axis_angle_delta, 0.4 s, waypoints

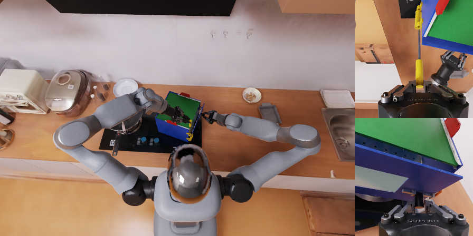R 527 -143 125, 59 47 -65, 81 -40 43, 18. L 362 -33 334, -10 -75 -65, 99 -12 -1, 15. Camera -138 24 1257, 49 1 -87, -2 -100 -2

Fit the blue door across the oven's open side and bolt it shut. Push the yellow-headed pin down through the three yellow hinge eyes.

right position: 0.4 0.5 0.0; rotation: -0.90 0.44 -0.07 3.7; gripper: 0.0
left rotation: -0.65 0.76 0.01 0.1; gripper: 0.0
